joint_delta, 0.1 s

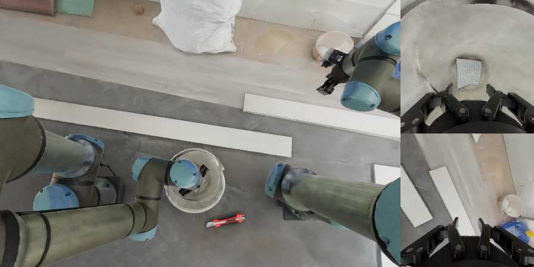R joints 65 -96 132 -140 -93 100, 442 -487 252, 20 -15 -97, 80 -55 26, 56. L joints -8 -73 143 -167 -95 35, 60 15 78, -9 -10 -99, 75 -67 0, 88. Camera 79 1 884, 24 0 -97, 1 -100 0

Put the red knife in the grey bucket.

R500500500500500500499 L500464495539500500500
